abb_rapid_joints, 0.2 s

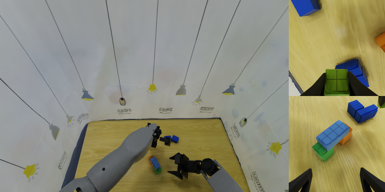R joints 14 -27 21 91 9 -3 50, 371 -93 75, 20 77 -61, 97 -26 -1, 69. L joints 18 18 -50 -84 -63 29 72, 503 11 100, 19 -2 -98, -94 27 -19, 31. Torso joints -104. Base. Camera 157 60 931, 64 -1 -77, 0 -100 1
T_ROB_R: MoveAbsJ [13.5,-26.7,20.6,91.0,9.4,-2.7,49.7], vmax, fine, tool0;
T_ROB_R: g_MoveTo 68.9;
T_ROB_L: MoveAbsJ [18.4,18.2,-50.1,-83.8,-62.8,28.5,72.2], vmax, fine, tool0;
T_ROB_L: g_MoveTo 30.8;
Set_torso [-103.6];
Set_base [0.0,0.0,0.0];

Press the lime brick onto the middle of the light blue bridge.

T_ROB_R: g_MoveTo 69.7;
T_ROB_L: MoveAbsJ [14.2,19.1,-45.4,-87.7,-57.8,28.7,68.3], vmax, fine, tool0;
T_ROB_L: g_MoveTo 0.0;
